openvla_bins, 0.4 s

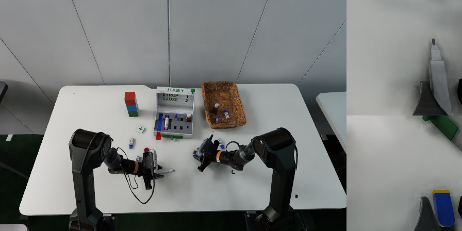R 118 180 1016, -62 2 78, 56 -68 46, 35. L -60 256 968, 72 30 62, 13 82 -56, 34. Camera 963, 1 -55 -84

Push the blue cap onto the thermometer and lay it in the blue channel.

128 128 128 129 128 128 85 128 128 128 128 128 128 83
